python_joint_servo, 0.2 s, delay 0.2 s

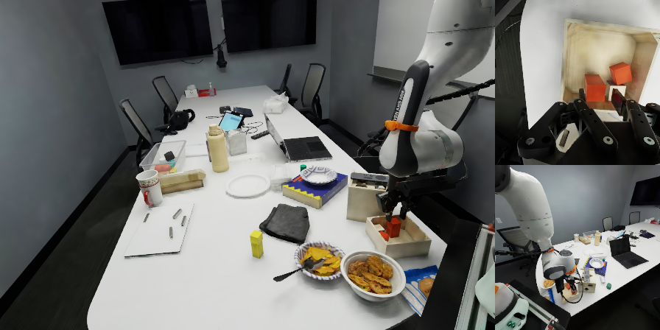R joints -37 20 0 -161 1 181 -1, 280 -215 79, 1 0 -100, 64 77 1, 44. Camera 109 562 630, 66 -62 -43, -72 -69 -10
arm.servo_j([-0.650, 0.342, 0.003, -2.808, 0.024, 3.167, -0.019])
arm.gripper.move(0.044)

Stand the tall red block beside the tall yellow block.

arm.servo_j([-0.653, 0.476, 0.006, -2.760, 0.028, 3.248, -0.023])
